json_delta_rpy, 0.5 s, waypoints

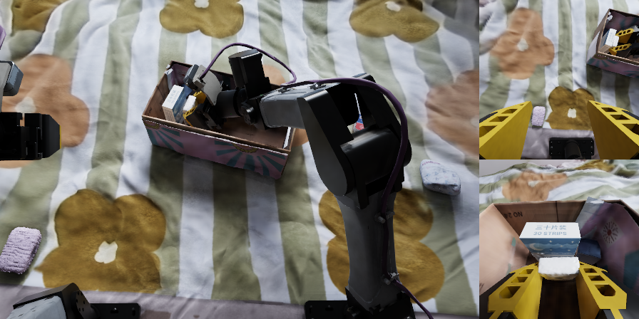R 447 75 73, 25 84 -49, 95 -30 -3, 40. L 255 302 261, 47 0 -88, 0 -100 1, 74. Camera -6 -9 704, 45 -4 -89, -1 -100 3

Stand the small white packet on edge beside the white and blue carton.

{"right": {"position": {"x": 0.5, "y": 1.4, "z": 1.8}, "rotation": {"roll": 0.5, "pitch": 0.4, "yaw": 0.2}, "grip": 0.41}, "left": {"position": {"x": 0.3, "y": 0.0, "z": 0.8}, "rotation": {"roll": 0.1, "pitch": -0.3, "yaw": -0.4}, "grip": 0.78}}
